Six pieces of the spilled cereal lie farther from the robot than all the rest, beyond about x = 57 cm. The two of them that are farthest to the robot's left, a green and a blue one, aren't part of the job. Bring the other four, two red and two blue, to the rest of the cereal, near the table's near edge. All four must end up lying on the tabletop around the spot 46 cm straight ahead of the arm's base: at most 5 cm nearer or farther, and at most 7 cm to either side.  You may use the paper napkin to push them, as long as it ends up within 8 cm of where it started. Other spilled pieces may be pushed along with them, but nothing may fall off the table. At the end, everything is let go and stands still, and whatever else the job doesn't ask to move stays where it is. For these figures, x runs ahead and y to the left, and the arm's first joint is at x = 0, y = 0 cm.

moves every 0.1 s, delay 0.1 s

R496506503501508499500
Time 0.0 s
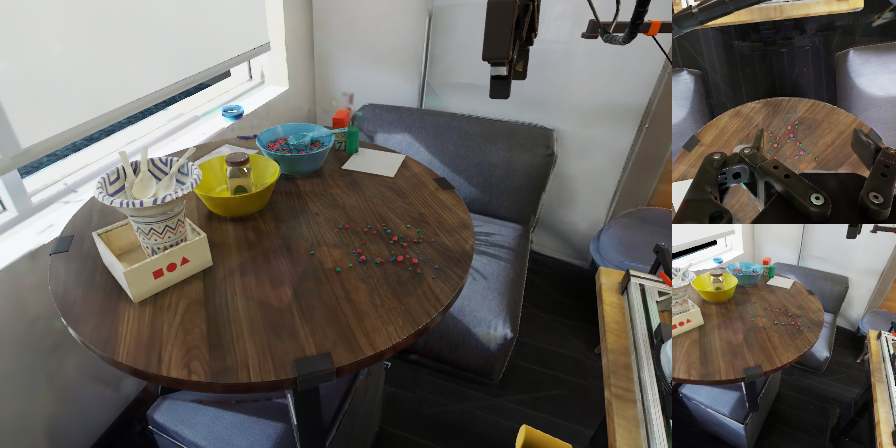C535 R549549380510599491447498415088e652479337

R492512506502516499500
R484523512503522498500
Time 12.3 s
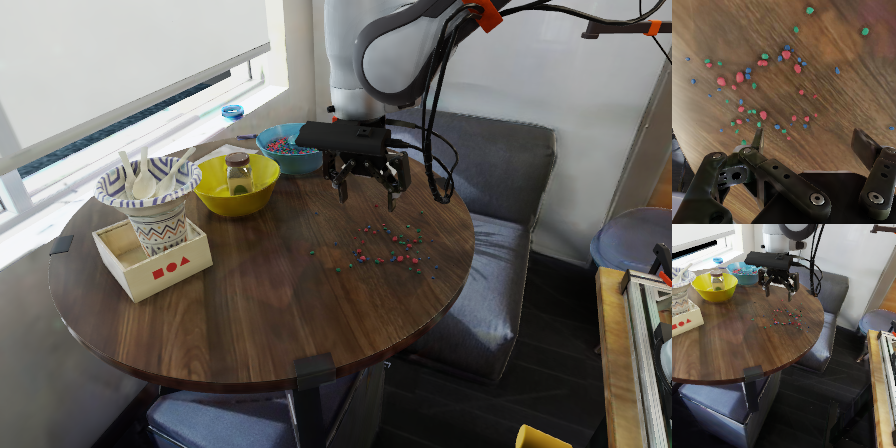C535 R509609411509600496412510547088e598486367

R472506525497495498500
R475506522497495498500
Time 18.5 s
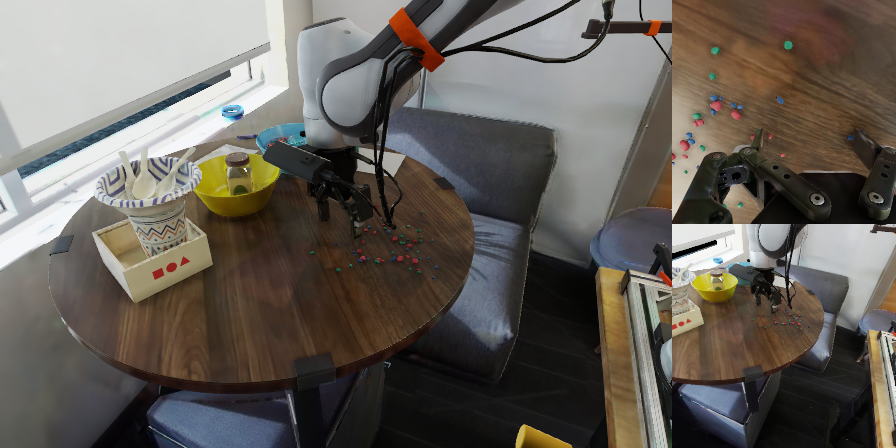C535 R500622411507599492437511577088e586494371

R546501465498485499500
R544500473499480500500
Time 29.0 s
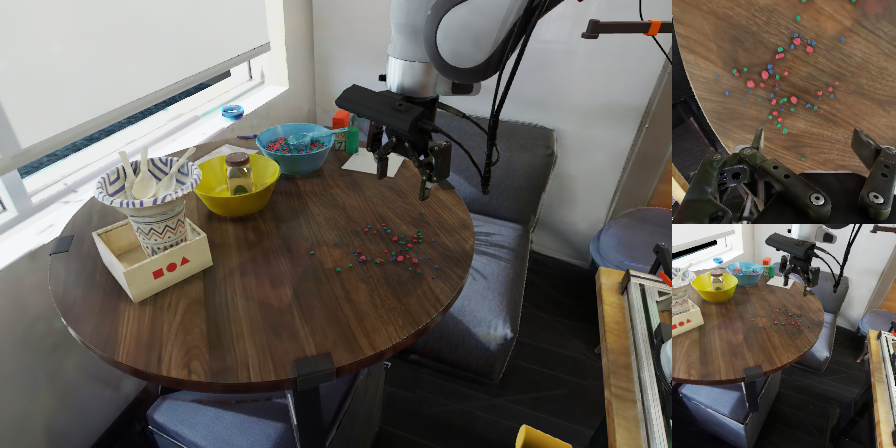C535 R523599408497600500432498574088e617478356

R490498517500496496500
R487494520500497496500
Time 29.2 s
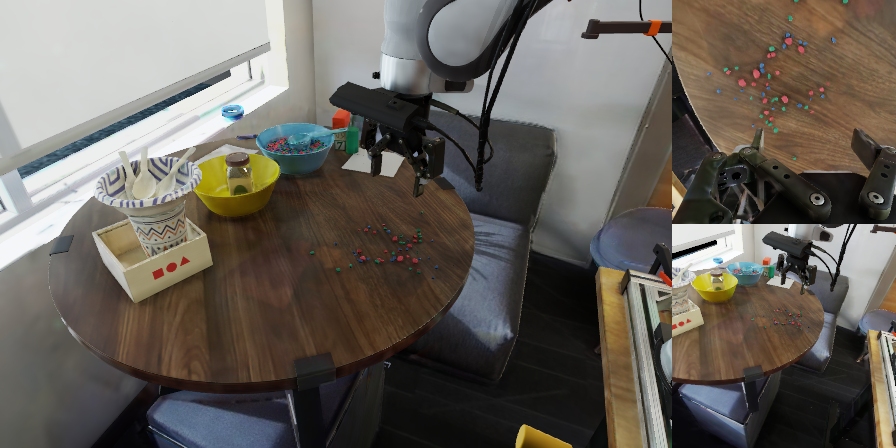C535 R521599410497600500431498572088e615478357

R490494518500497496500
R495498514500497496500
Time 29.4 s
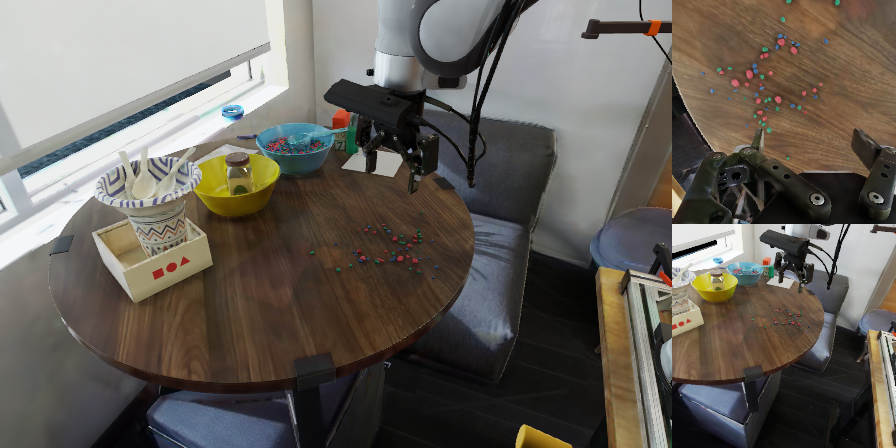C535 R519597412497600500431498572088e614479358

R500504509500497496500
R503507506500498496500
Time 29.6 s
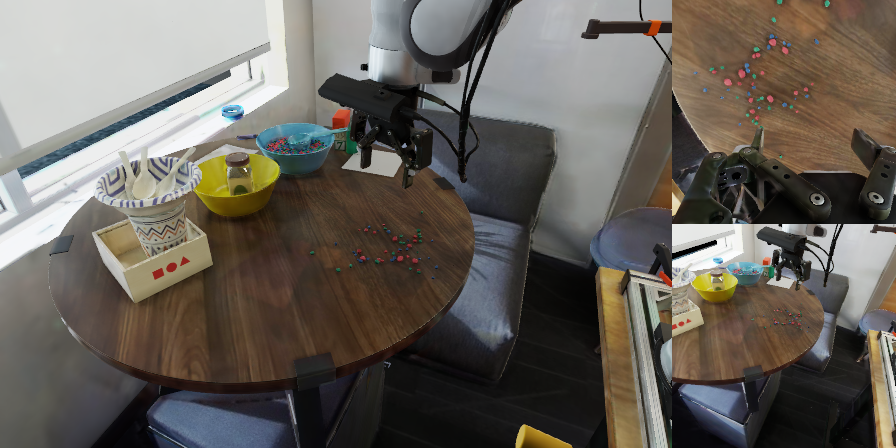C535 R517597413497600500430497572088e612479359

R500500500500500500500
R500500500
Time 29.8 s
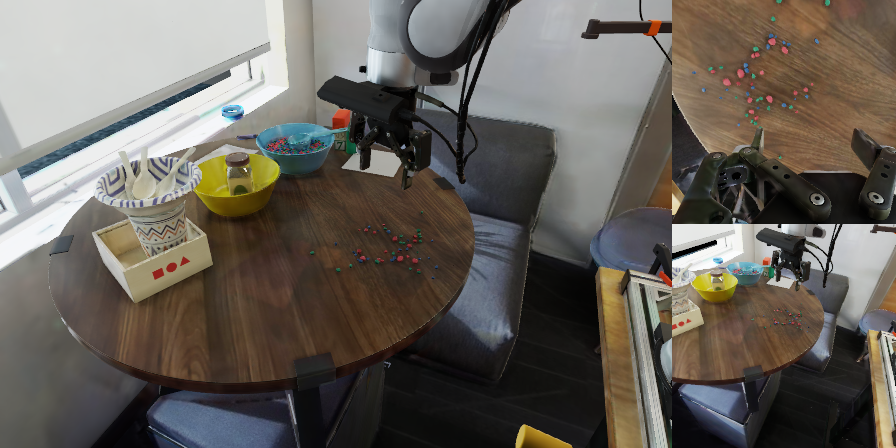C535 R517598413497600500430498572088e612479359

hold
hold
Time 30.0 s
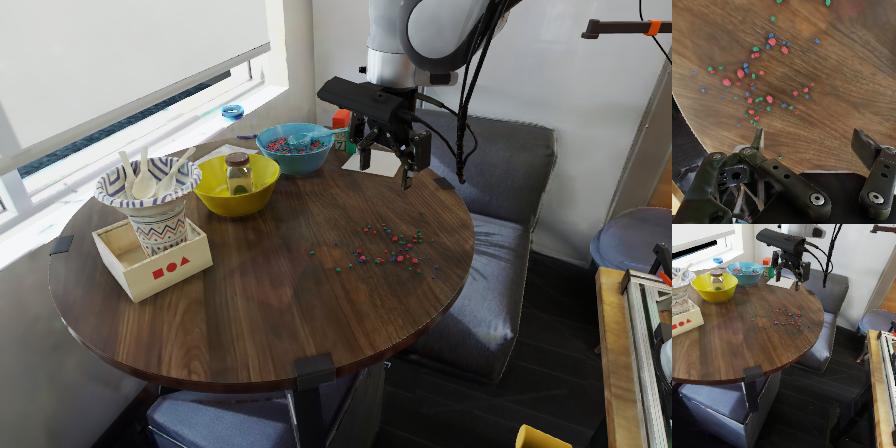C535 R517598413497600500430498572088e612479359

hold
hold
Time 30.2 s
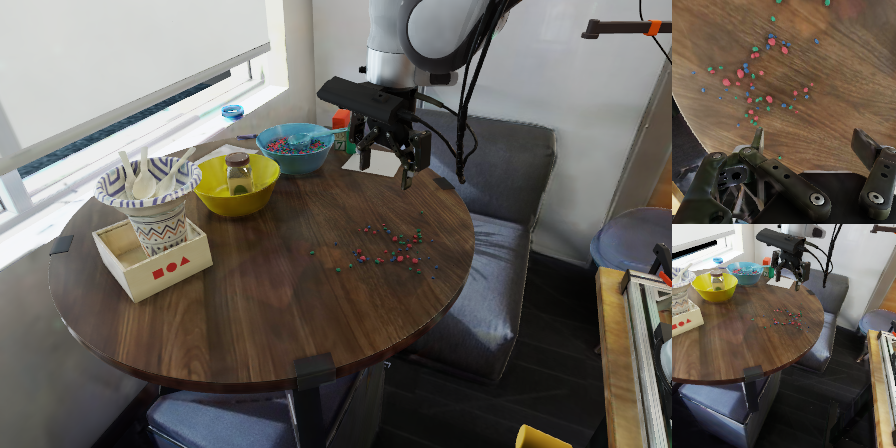C535 R517598413497600500430498572088e612479359

hold
hold
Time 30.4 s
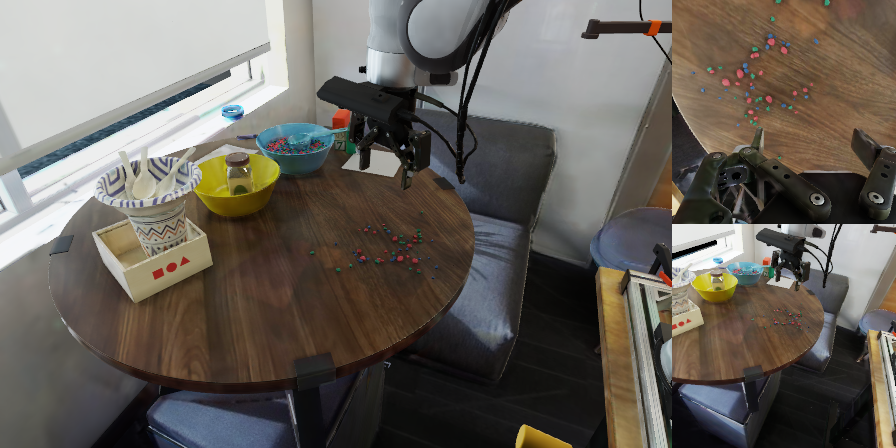C535 R517598413497600500430498572088e612479359

hold
hold
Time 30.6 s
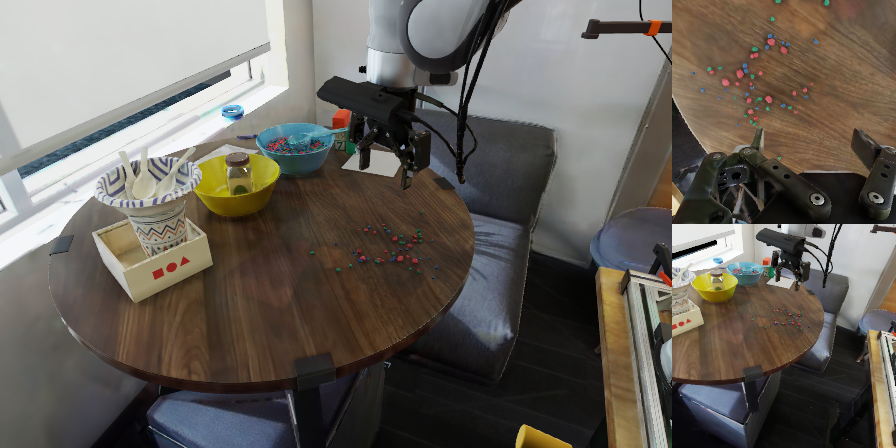C535 R517598414497600500430498572088e612479359

hold
hold
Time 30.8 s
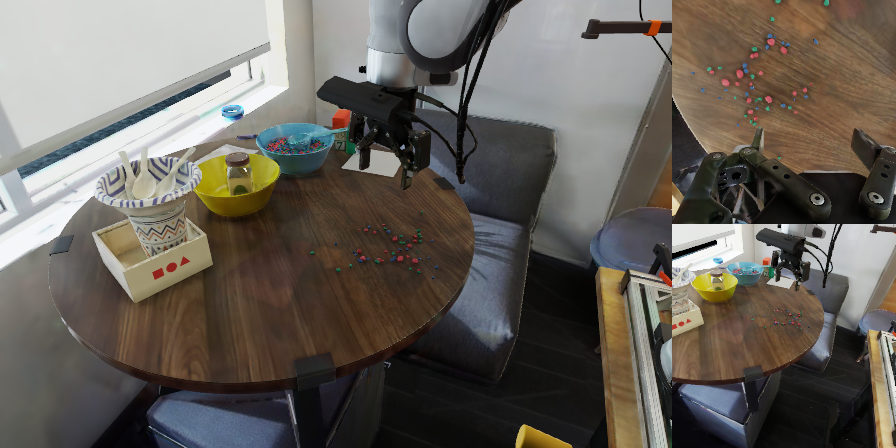C535 R517598414497600500430498572088e612479359

hold
hold
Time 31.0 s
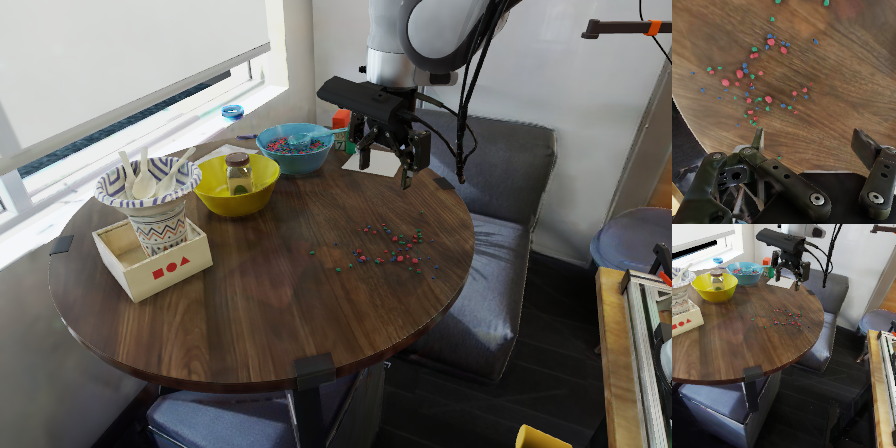C535 R517597414497600500430498572088e612479359

done
